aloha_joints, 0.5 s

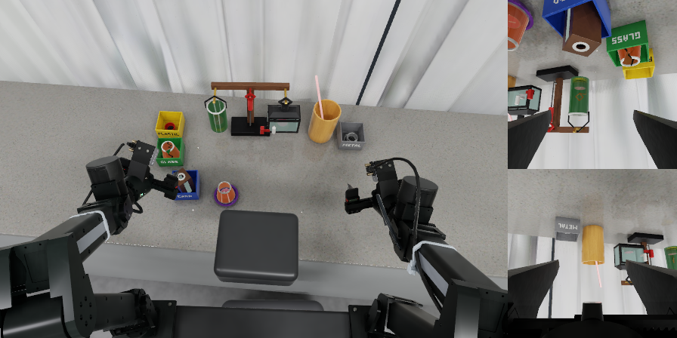R joints -11 72 19 13 -20 -14, 315 -257 184, 75 17 -64, -22 98 0, 84. L joints 13 83 27 13 26 22, 348 257 185, 74 -27 -62, 34 94 -1, 83. Camera -17 17 920, 45 1 -89, 2 -100 0
[0.229, 1.446, 0.479, 0.226, 0.448, 0.392, 0.99, -0.187, 1.254, 0.338, 0.221, -0.342, -0.250, 0.99]

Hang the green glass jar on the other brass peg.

[0.237, 1.394, 0.452, 0.187, 0.411, 0.377, 1.00, -0.187, 1.254, 0.338, 0.221, -0.342, -0.250, 1.00]
